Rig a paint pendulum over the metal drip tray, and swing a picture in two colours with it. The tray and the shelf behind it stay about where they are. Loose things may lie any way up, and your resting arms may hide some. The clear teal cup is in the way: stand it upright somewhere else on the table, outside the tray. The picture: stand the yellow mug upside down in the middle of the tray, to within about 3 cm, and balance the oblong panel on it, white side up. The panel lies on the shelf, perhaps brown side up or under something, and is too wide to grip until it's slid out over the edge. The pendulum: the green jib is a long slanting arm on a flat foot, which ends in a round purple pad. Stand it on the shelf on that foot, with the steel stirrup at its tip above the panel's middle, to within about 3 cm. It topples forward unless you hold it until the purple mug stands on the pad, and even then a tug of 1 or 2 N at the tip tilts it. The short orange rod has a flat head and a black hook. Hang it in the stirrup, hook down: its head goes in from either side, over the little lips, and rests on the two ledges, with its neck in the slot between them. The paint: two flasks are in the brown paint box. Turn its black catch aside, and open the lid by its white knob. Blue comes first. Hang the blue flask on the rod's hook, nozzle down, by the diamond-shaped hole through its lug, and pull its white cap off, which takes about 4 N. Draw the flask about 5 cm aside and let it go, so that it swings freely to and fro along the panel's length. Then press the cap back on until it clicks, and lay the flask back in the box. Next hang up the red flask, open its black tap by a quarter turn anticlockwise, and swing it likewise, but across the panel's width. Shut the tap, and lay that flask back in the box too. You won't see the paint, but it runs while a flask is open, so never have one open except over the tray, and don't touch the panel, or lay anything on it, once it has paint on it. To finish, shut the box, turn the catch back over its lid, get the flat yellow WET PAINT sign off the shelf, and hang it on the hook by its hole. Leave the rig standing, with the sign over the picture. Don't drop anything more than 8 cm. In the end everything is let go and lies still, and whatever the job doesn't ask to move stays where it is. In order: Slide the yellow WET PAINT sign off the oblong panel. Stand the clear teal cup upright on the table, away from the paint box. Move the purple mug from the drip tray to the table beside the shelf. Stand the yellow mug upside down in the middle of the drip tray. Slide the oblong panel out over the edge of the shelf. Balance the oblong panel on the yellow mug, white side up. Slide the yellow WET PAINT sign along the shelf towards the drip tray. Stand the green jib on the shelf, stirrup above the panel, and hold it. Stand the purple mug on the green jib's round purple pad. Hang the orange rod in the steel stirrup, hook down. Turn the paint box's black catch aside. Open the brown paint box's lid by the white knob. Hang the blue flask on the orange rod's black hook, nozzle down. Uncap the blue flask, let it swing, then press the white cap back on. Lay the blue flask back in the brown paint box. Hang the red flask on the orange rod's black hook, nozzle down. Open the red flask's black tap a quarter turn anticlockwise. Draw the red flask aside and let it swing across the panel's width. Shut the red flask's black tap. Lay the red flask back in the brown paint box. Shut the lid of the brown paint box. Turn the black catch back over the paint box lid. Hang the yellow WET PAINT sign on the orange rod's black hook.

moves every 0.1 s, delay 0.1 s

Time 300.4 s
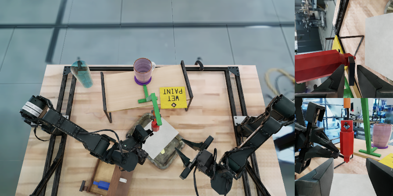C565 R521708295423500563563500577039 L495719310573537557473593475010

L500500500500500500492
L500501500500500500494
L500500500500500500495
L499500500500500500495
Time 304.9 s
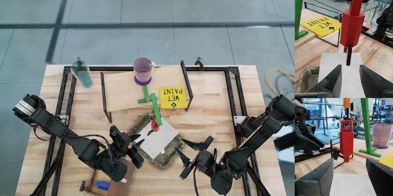C565 R521708295423500563563500577039 L487715303573537557565487425021

L497499499
hold
hold
hold
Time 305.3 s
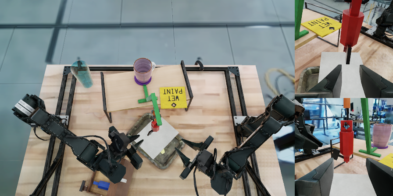C565 R521708295423500563563500577039 L486715303573537557565487425021

hold
R496500503500500500513
R493500506500500500513
R490500508501500500508
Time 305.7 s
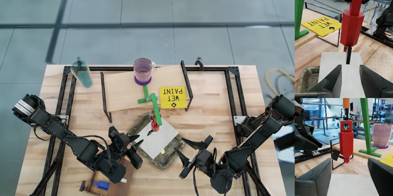C565 R520708297423500564564501577050 L486715303573537557565487425021

R489500508
R488500509
R490500508
R490500508
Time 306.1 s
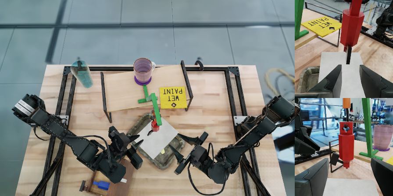C565 R516707300423500564564500577051 L486715303573537557565487425021

R489500508
R488501509
R488500509
R488500509
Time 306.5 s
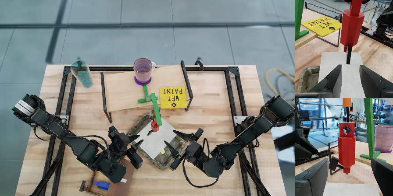C565 R511708304423500564564500577051 L486715303573537557565487425021

R492500506
R492500506
R491500506
R490499508
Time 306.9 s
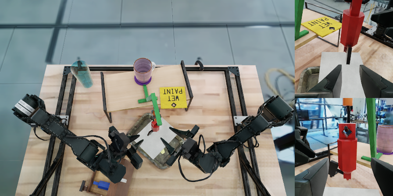C565 R507708307423500564564500577051 L486715303573537557565487425021

R491500507
R491500506
R493500505
R494500504500499501500
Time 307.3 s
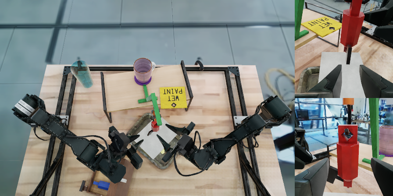C565 R504707310423500564564500577051 L486715303573537557565487425021

R494500504
R494500504
R495500504
R496500503
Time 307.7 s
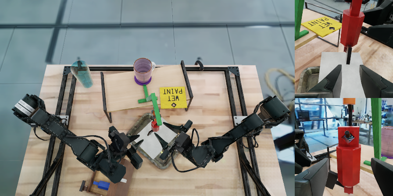C565 R502707311423500563563501577051 L486715303573537557565487425021

R496500502
R496500503
R496501503
R496501502
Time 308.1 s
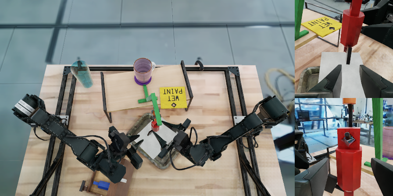C565 R501707312423500563563501577051 L486715303573537557565487425021

R496500501
R496500502
R497500502
R497500502
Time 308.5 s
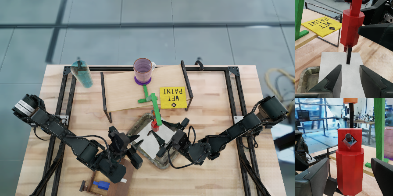C565 R499707313423500563563501577051 L486715303573537557565487425021

R496500503
R496501502
R497501502
R498501501
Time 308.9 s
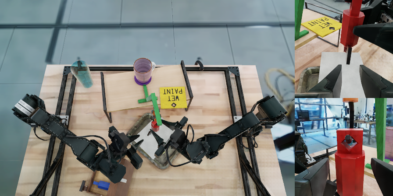C565 R498707314423500563563501577051 L486715303573537557565487425021

R498500500501500500492
R499499500501500500492
R499500500500500500484
R499501500500500500484
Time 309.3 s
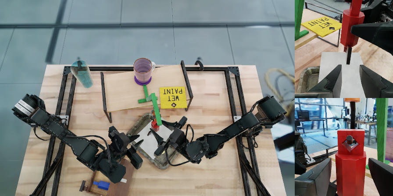C565 R498707315423499563563500577042 L486715303573537557565487425021

R500501500500500500484
R500500500500500500488
R500500500500500500492
R500500500500500500492
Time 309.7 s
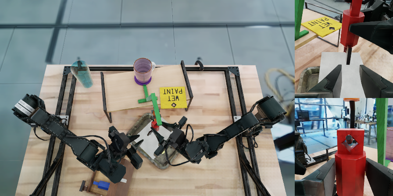C565 R498707315423499563563500577033 L486715303573537557565487425021

R500500499500500500492
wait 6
R501500499499500499490
R502500498
R505500497497500497490
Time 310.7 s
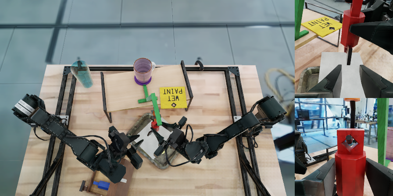C565 R498708314422501563563501578033 L486715303573537557565487425021

R507499495495500495490
R507499494495500495490
R506499494495500496490
R506499494496500496490
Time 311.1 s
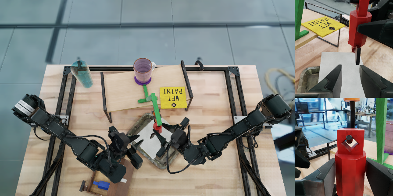C565 R500707312423509563563500578033 L486715303573537557565487425021

R505499495496500496490
R505499496497500497490
R505499496497500497490
R504499496497500497490
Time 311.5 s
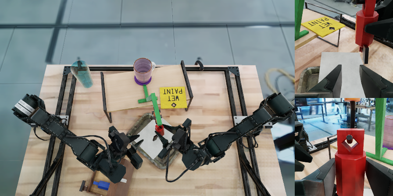C565 R502707310424516563564501577033 L486715303573537557565487425021

R503499496498500497490
R503499497498500498490
R504499497498500498490
R503499498
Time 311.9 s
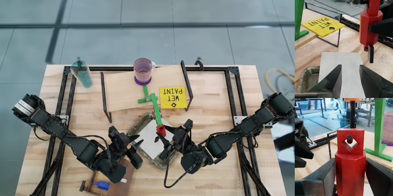C565 R504707309425521562564501577033 L486715303573537557565487425021

R502499498498500498490
R503500498498500498490
R503499497497500498490
R503498496497499498490
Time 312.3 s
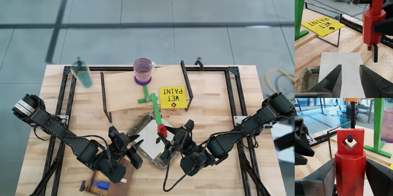C565 R505707308425524562564502577033 L486715303573537557565487425021

R503499496498499497490
R503499497
R504499497498500498490
R503499498
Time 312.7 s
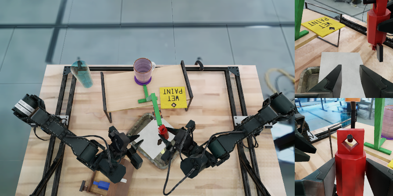C565 R506706307426528561564502577033 L486715303573537557565487425021

R501499499
hold
R500500500499500500533
R501499499499500500533
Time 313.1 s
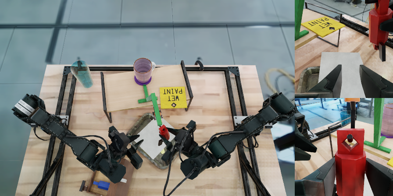C565 R506706306426529561564503577040 L486715303573537557565487425021

R501500500500500499524
R500500500500500500506
hold
hold
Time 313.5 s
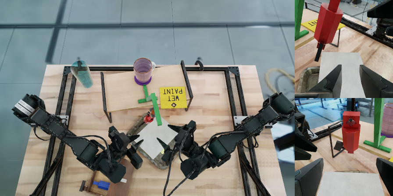C565 R506706306426529560564503577064 L486715303573537557565487425021

hold
hold
hold
hold
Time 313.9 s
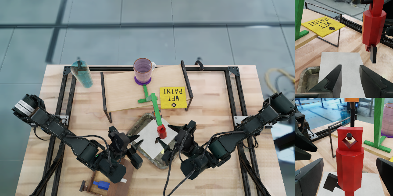C565 R506706306426529560564503577064 L486715303573537557565487425021

hold
hold
hold
hold
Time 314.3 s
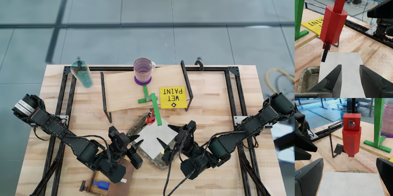C565 R506706306426529560564503577064 L486715303573537557565487425021

hold
hold
hold
hold
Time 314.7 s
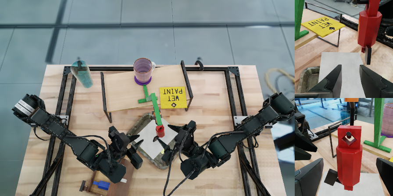C565 R506706306426529560564503577064 L486715303573537557565487425021

hold
hold
hold
hold
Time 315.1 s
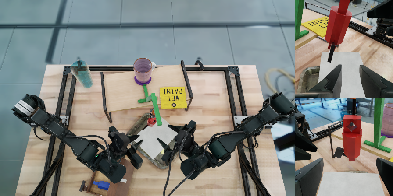C565 R506706306426529560564503577064 L486715303573537557565487425021

hold
hold
hold
hold
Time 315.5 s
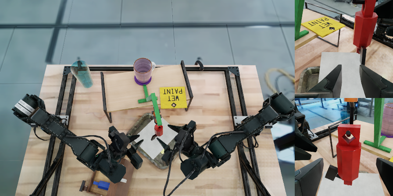C565 R506706306426529560564503577064 L486715303573537557565487425021

hold
hold
hold
hold
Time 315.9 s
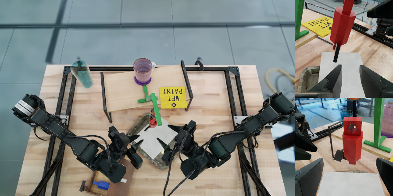C565 R506706306426529560564503577064 L486715303573537557565487425021

hold
hold
hold
hold
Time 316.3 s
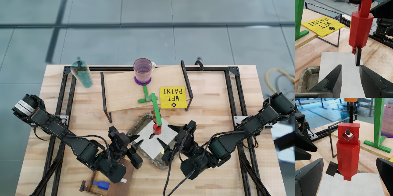C565 R506706306426529560564503577064 L486715303573537557565487425021

hold
hold
hold
hold
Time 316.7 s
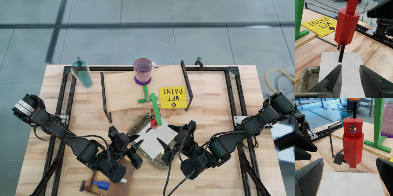C565 R506706306426529560564503577064 L486715303573537557565487425021

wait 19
R503499498 L503501502502500502500
R506498496 L506502504503501503500
R509496493 L509504507505501504500
R510496492 L510505508506502504500
R511495492 L511506509506502504500
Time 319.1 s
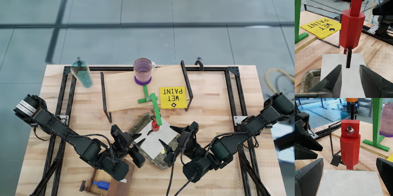C565 R509705304426529560564503577064 L489716305572537558564494424021

R507497496 L507504505503501502500
R507497495 L505503503502500502500
R509496493 L505503503
R512495491 L506503505502501501500
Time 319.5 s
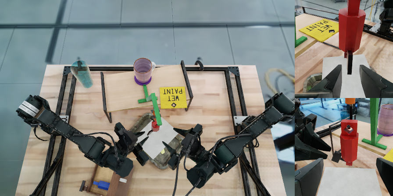C565 R512704302426529560564503577064 L491717307572537559564499423021

R511496491 L506503505
R507498495 L504503503
R507498494 L503503503
R509496493 L503503503
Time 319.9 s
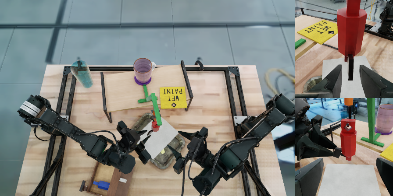C565 R516702299426529560564503577064 L493718308572537559563500422021

R511495491 L504503504
R511496491500500499500 L504503503
R507498494 L503502502
R503499498 L501501501501500501492
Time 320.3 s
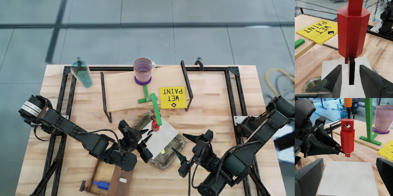C565 R520701295426530560564503577064 L495719310572537559563500422021

L500501500501500501492
L500500499500500500488
L500500500500500500490
L501500499500500500492
